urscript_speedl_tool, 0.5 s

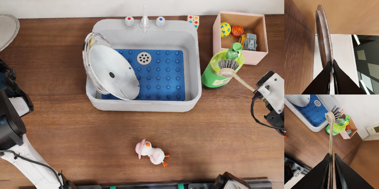R 326 560 200, -6 81 58, 68 -39 62, 14. L -550 744 433, -64 -5 77, 4 -100 -3, 5. Camera 894, 1 93 36, 100 -1 0

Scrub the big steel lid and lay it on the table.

speedl(in_tool([-0.091, 0.059, 0.052, -0.38, -0.19, -0.62]), a=5) # right
rq_move(255) # right
speedl(in_tool([-0.014, -0.010, -0.017, 0.04, -0.16, -0.01]), a=5) # left
rq_move(207) # left
